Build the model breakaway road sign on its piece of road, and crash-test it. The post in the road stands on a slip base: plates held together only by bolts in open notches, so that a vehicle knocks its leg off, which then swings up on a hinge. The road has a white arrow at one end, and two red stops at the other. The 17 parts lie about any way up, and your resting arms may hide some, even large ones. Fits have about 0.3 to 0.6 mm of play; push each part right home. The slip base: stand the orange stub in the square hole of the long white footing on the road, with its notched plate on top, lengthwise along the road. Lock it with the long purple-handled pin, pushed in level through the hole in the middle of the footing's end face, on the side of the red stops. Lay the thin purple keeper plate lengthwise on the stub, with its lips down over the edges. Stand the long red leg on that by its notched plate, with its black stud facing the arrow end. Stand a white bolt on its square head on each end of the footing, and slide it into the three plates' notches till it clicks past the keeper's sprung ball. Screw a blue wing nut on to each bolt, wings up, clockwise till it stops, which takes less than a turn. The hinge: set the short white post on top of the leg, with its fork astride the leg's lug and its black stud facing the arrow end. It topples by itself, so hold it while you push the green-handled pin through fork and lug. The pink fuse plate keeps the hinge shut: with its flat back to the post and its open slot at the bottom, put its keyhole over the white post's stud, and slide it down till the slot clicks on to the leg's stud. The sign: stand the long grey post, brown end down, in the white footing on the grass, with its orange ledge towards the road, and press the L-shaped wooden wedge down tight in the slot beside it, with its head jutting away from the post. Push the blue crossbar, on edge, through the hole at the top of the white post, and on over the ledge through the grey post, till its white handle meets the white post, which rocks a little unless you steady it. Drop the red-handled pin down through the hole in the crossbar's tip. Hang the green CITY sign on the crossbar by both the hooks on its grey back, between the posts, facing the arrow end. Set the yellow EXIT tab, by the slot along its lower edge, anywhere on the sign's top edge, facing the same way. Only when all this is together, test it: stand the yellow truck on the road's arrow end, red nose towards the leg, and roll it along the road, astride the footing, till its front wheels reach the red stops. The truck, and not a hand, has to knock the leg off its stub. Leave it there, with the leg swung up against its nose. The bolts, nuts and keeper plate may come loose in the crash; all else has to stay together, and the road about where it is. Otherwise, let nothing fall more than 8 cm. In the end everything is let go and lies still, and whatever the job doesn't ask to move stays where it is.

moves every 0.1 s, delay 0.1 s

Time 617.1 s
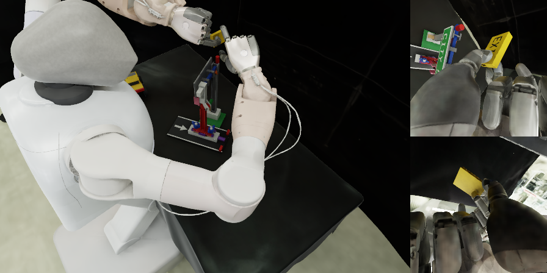C553 R515631442474529592496595469056e517639316 L507631448567553552570478432011e386586467

hold
hold
hold
L493495492500498500492e496496498
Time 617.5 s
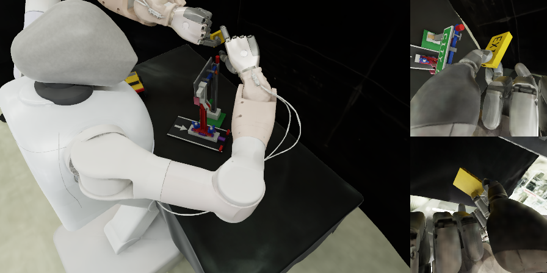C553 R515631442474529592496595469056e517639316 L507631448567553552570478432011e385586467

L475487474499495501492e485490493
L460484463499493502492e476486490
L465490471500494502492e480490491
L486496489e492496496
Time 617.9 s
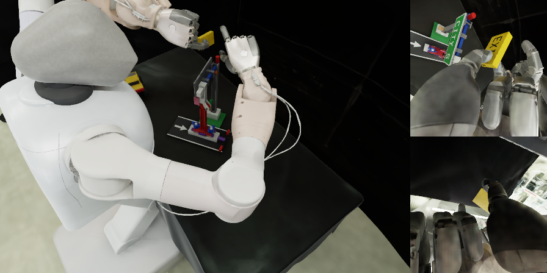C553 R515631442474529592496595469056e517639316 L495627437561556556576479438011e380582465

L498499499
hold
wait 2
L503508503500498501492e506498499
L510528512502491503492e523493495
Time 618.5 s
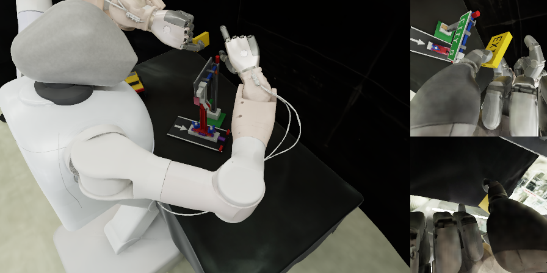C553 R515631442474529592496595469056e517639316 L493627436560556558577480440011e380581463

L513549522505484505492e540490489
L511558527508482506492e549491485
L506551526510485506492e546495485
L501532517508491504492e530498489
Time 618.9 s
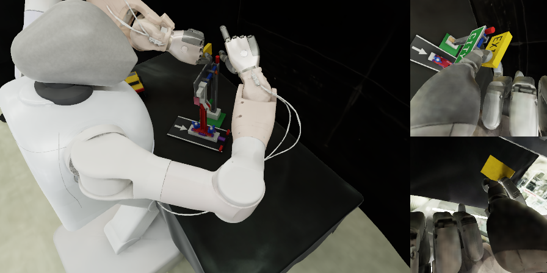C553 R515631442474529592496595469056e517639316 L498646446541553574590489457011e394578459

L500513506504497501492e512499495
L500502501
hold
hold
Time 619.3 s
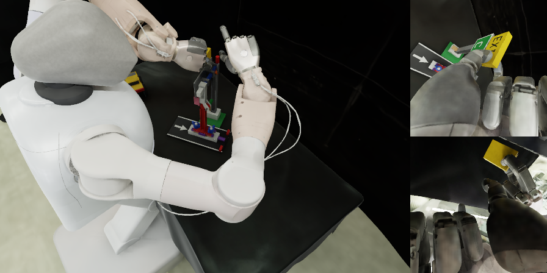C553 R515631442474529592496595469057e517639316 L498652449536550579592493462011e400578457

hold
L500502500
L500503500
L500502500
L501502500e500509509
L501504500e501511510
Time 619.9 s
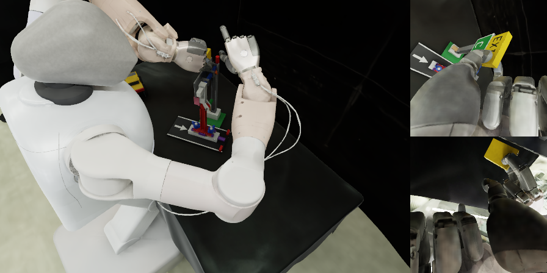C553 R515631442474529592496595469057e517639316 L498653449536550579592494462011e401578457

L500504501
L500502500
L500502500500500501492
hold
